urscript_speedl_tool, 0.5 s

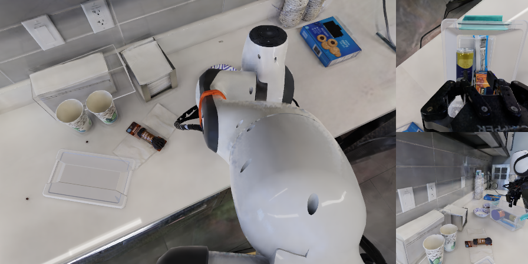R 157 710 350, 8 100 -2, -98 9 17, 43. Camera 863, 0 92 40, 100 0 0

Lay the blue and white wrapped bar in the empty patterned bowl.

speedl(in_tool([0.092, 0.003, 0.089, 0.04, 0.08, 0.00]), a=5)
rq_move(129)
